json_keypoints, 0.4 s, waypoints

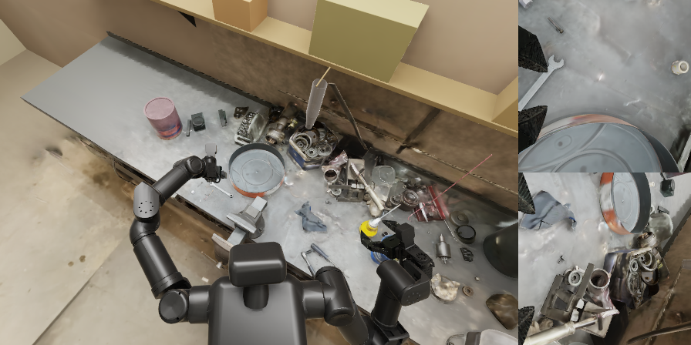R 267 -453 283, 77 26 -58, 36 -93 5, 95. L 606 185 109, 35 1 -94, -1 -100 -1, 40. Camera -48 -15 1302, 49 -1 -87, -4 -100 -1
{"right": {"points": [175.0, -484.9, 352.5, 246.9, -399.6, 280.2, 287.8, -506.5, 285.6]}, "left": {"points": [564.4, 183.9, 221.3, 606.0, 154.6, 108.6, 606.4, 214.5, 109.0]}}

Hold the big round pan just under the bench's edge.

{"left": {"points": [587.8, 124.6, 212.3, 644.6, 104.6, 104.3, 634.2, 163.5, 104.5]}}
